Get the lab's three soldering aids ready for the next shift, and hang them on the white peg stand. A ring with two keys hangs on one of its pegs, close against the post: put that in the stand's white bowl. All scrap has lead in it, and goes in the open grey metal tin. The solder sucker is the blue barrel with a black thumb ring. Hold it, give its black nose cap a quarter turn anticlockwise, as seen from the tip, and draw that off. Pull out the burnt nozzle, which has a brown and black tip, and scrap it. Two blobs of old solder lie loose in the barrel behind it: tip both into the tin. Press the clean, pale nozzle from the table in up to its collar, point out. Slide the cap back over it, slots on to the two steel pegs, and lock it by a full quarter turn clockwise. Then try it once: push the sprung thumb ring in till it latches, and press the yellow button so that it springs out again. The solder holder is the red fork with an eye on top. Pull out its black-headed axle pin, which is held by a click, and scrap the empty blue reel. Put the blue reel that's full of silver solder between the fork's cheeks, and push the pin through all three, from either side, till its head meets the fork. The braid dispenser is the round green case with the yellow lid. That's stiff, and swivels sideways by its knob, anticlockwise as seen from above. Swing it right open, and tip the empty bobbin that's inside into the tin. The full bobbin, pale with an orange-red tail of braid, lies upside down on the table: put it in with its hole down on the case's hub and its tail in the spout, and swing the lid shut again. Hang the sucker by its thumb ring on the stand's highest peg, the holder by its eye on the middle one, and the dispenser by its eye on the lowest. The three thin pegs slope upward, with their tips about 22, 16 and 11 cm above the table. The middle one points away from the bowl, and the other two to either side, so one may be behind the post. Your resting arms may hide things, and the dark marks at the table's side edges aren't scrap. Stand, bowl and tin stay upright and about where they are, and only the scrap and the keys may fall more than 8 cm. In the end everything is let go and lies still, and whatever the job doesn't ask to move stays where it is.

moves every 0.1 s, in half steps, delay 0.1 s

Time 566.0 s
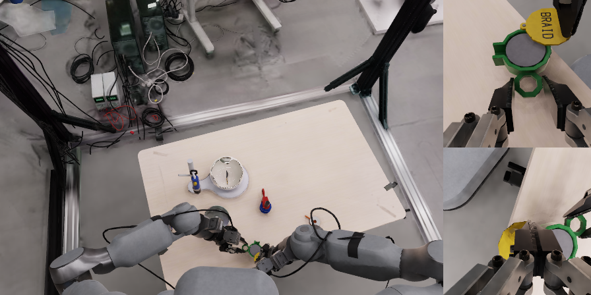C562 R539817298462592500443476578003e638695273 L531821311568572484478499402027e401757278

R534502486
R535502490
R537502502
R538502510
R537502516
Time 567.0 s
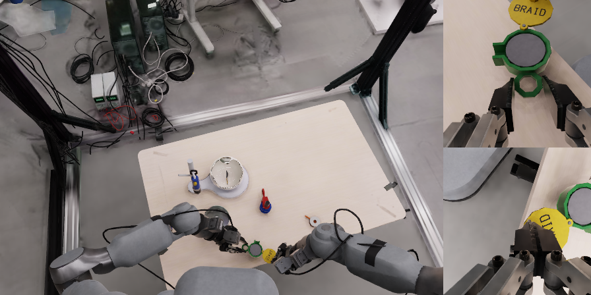C562 R553817300462592499442477578003e642694260 L531821311568572485478500402027e401757278

R513502516
R507502507
R501496496
R498488486
R495468485
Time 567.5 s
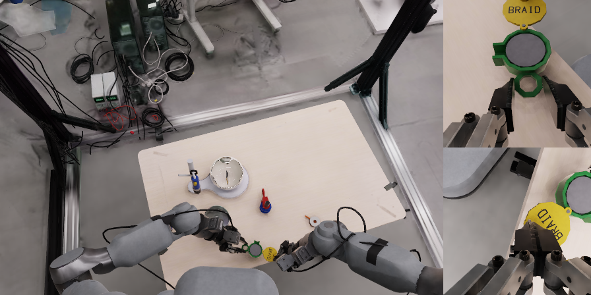C562 R554816301462592499443477579003e642694259 L531821311568572484478499402027e401757278

R494454489
R496468499
R496488503
hold
hold
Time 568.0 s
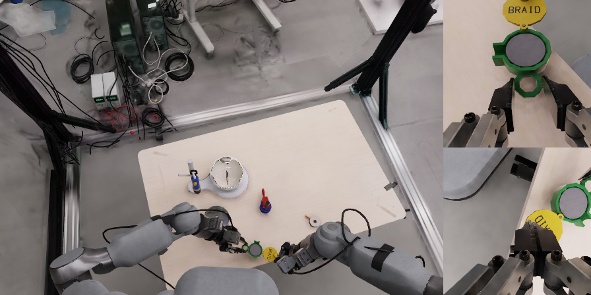C562 R554810299462592499443477579003e643694253 L531821311568572484478499402027e400756277

hold
L488492516516500497490
L479486532532498495490
L471480531535498492490
L472474525535500492490
R517510517497512509510 L468472528536498494490
R534522533493524517510 L470468527535498492490
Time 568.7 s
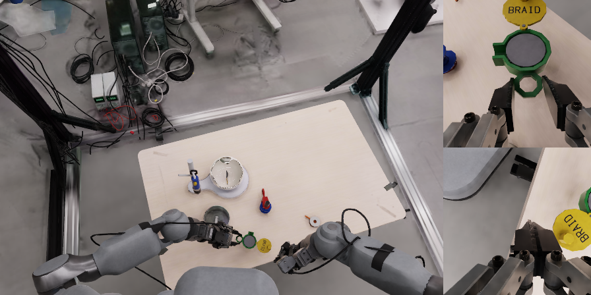C562 R554810300460592499444476579004e644694253 L525817320572570506480528406027e392751271

R554528544491530518518 L468468526535500492490
R558522543491530518513 L464470526535500492490
R562518544491530518518 L462470529535498492490
R566516544491530518512 L458472529533498492490
R568514545491530518517 L458474529533500492490
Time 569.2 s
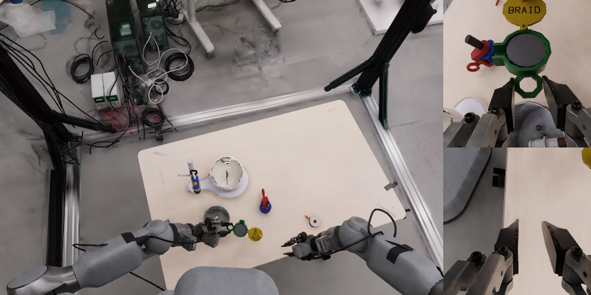C562 R564813310444583504470475592028e644695249 L516808329576558529485559421027e383743263

R570514543491530518512 L455478532533498492490
R549512526495518509508 L471492519519498495490
R549514524493516509512 L467498522520498497490
R550508532493522517510 L459488535529498493490
R551516524493518509507e499514506 L463500524518498497490
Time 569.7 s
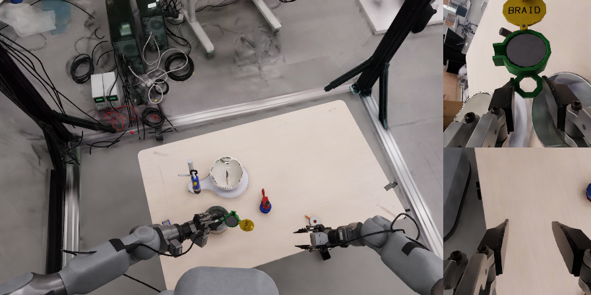C562 R576813320433573512494478597048e644696250 L508802336580542543490579440027e378737257

R550518520493518509511e498518511 L464506526520498497490
R554512534493522517510 L458496537531500493490
R550516520493516509506 L460510527518498499490
R552522520493516509508 L467510524518498501490
R553520528491522520507 L476496524530502499490
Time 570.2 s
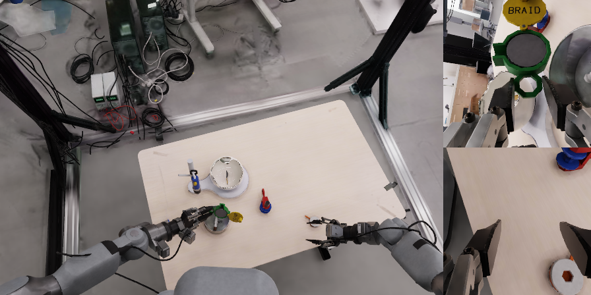C562 R587815328427565520512483598061e643699255 L499802343581530551494590457027e376735255

R549526516493516509505 L479508518518502501490
R553532512491516508500e494536511 L489506508517504507490
R551524524491520518500e489550518 L501496504528506510490
R543524517495516509500 L501498504519504507490
R540528512495514505500 L499500504515502506490
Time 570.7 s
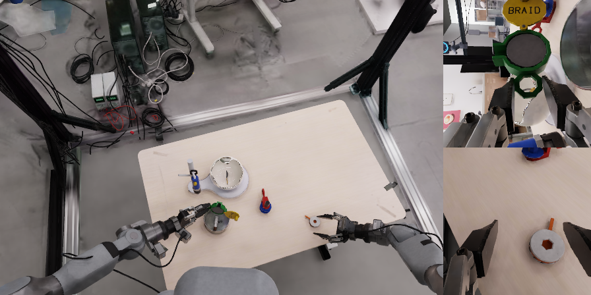C562 R597819334422556529530493595066e641707262 L497801346582521553489597479027e377736255

R535520516494514511500 L499496504519502507490
R536526510493512509500 L501498504517502505490
R534524509495512507500 L500498502513502506490
R521516503498506502500 L500498502522502509490
R510508498 L500494502532504511490
